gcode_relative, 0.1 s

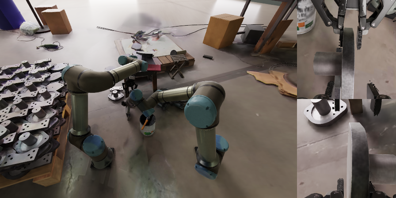R 365 213 166, 45 30 -84, 14 -95 -27, 29. L 472 215 210, -53 16 -83, -15 95 28, 45. Camera -340 57 954, 71 -1 -71, -2 -100 0

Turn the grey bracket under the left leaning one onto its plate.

T1 G91 G1 X0.0 Y0.0 Z0.0 A0.0 B0.0 C0.0 S28.4
T2 G91 G1 X-5.1 Y0.7 Z-8.0 A0.2 B0.1 C-0.2 S38.9
